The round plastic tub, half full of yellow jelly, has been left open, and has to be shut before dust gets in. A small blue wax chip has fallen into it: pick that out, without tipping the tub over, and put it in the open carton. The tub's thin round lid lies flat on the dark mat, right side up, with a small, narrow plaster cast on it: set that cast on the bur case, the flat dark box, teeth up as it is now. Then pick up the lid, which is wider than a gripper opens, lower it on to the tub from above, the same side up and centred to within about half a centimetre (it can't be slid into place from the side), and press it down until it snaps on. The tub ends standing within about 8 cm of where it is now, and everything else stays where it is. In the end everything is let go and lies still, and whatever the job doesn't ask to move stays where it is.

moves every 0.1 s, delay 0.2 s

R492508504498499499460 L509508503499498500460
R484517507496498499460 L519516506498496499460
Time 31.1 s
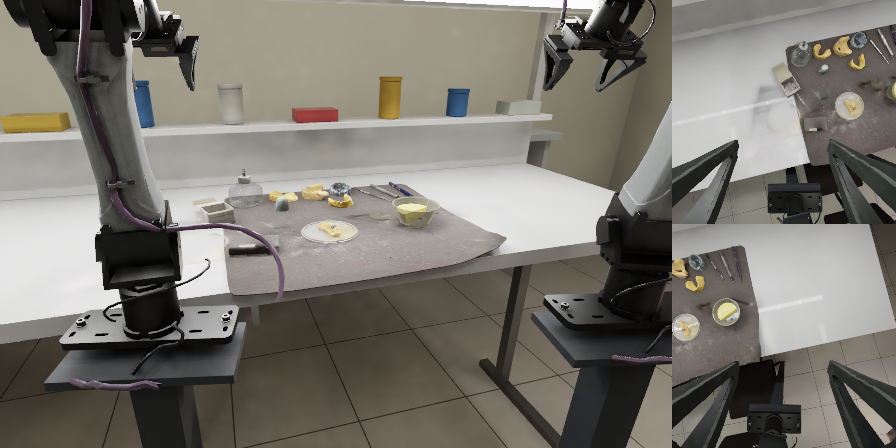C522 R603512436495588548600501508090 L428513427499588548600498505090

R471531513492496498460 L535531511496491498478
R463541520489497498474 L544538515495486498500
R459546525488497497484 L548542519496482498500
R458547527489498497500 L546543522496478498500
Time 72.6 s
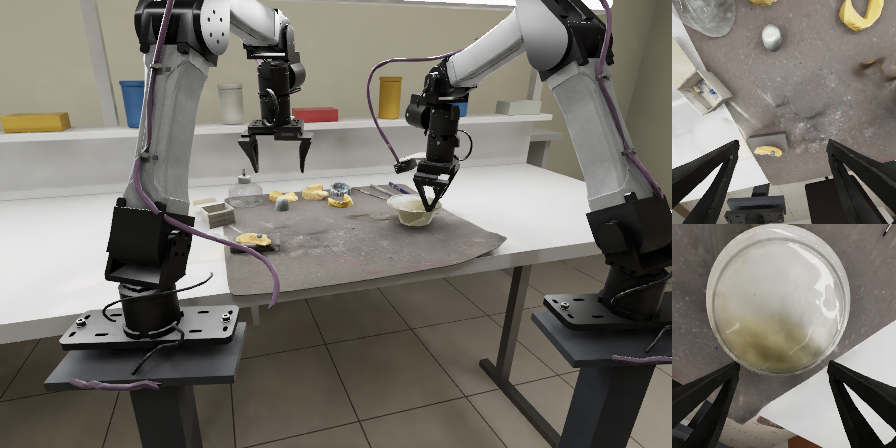C522 R553574460499600503544497590089 L470554454501600508600499497088

R500510497497501498500
R501510496497500499500
R501509496
R501509496
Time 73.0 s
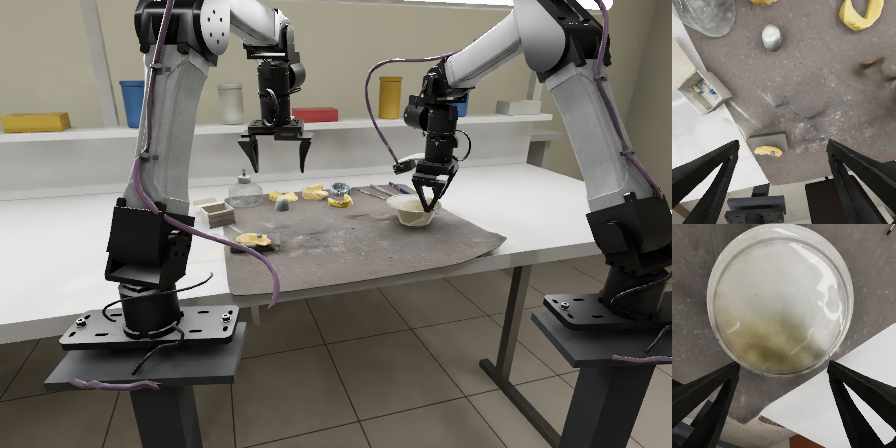C522 R553574460500600502545498589089 L470555454501600508600499497088

R501509496
R506500495
R511490494
R509469494
R506447493
R504439496
R503443495
R506462489
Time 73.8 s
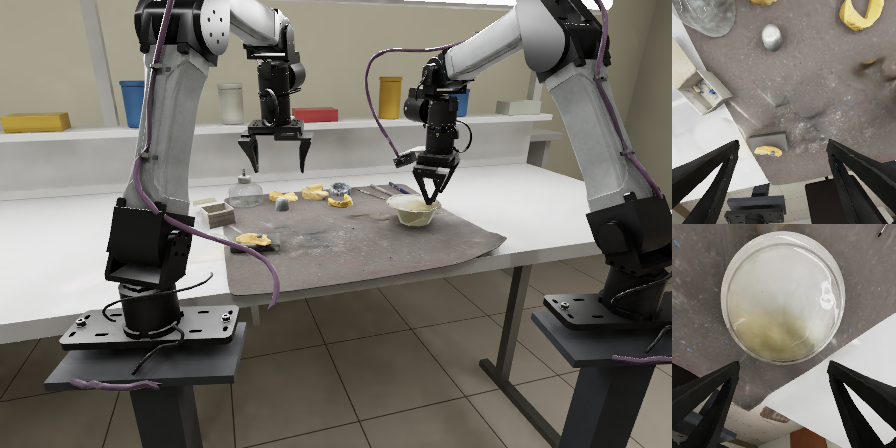C522 R552565461500600502545498589089 L470555454501600508600499497088

R507476488
R507484490
R505485493
R504485496
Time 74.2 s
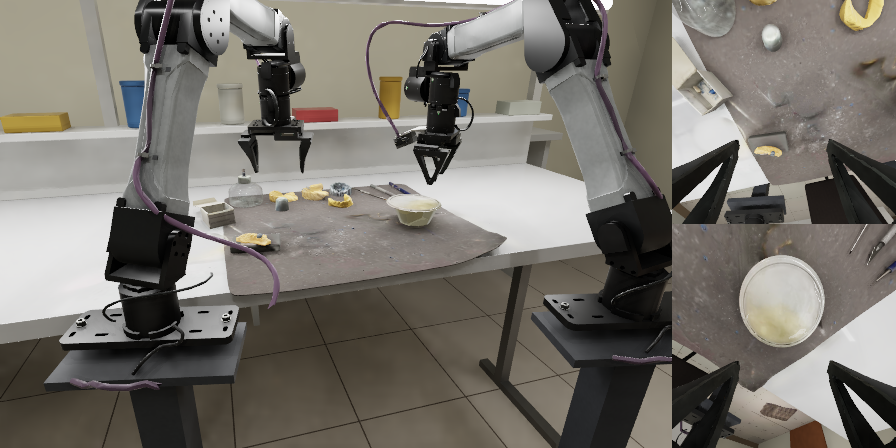C522 R553559460501600499545500589089 L470555454501600508600499497088

R503485498
R502486498
R501488499
R501492500
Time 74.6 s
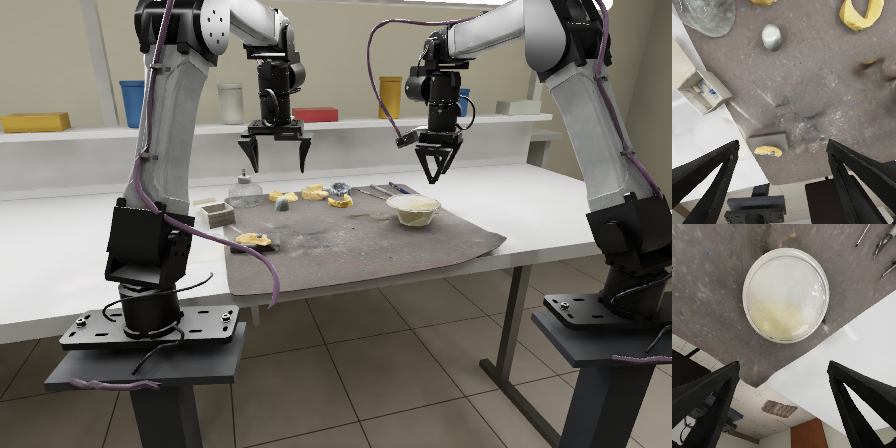C522 R553557459501600499545500590089 L470555454501600508600499497088

R501498500
hold
R501502501
R501502501
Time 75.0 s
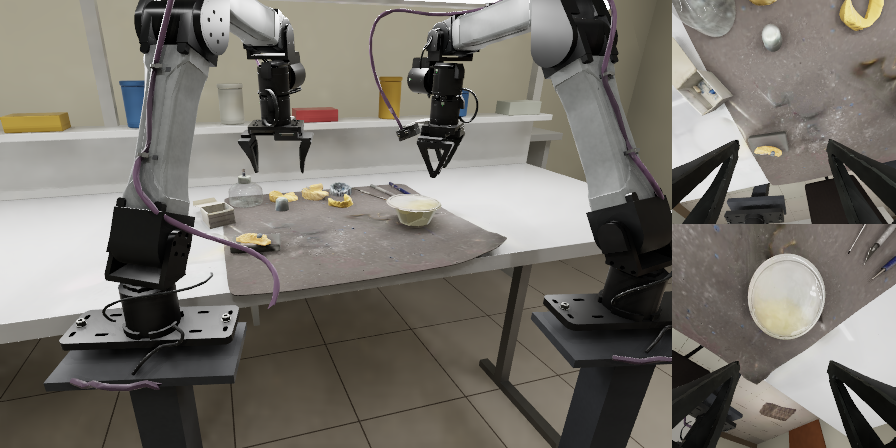C522 R554555458500600500544500590089 L470555454501600508600499497088

R500502501
R500502501
R500502501
hold
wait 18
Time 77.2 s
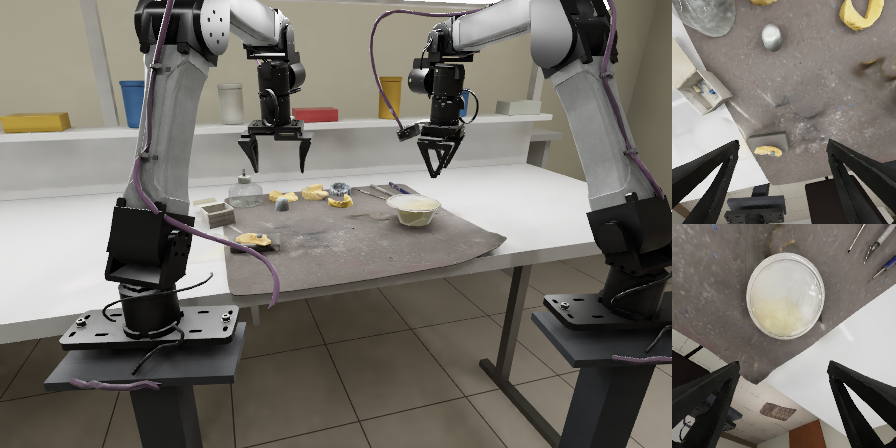C522 R554555459500600500544500590089 L470555454501600508600499497088

done
